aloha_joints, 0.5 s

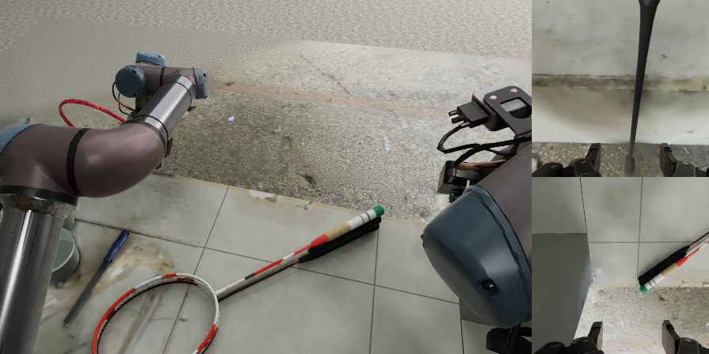R joints 44 -127 109 -94 -70 -41, 376 -265 435, 49 -1 -87, 1 100 -1, 60. L joints 98 -25 40 -79 -84 8, 701 465 -39, -46 3 -89, 1 100 3, 60. Camera 13 -71 835, 63 15 -76, 24 -97 0
[1.715, -0.430, 0.706, -1.377, -1.468, 0.135, 0.68, 0.766, -2.208, 1.910, -1.649, -1.217, -0.717, 0.68]

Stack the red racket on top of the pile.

[1.720, -0.425, 0.704, -1.378, -1.462, 0.134, 0.69, 0.766, -2.208, 1.910, -1.649, -1.217, -0.717, 0.69]
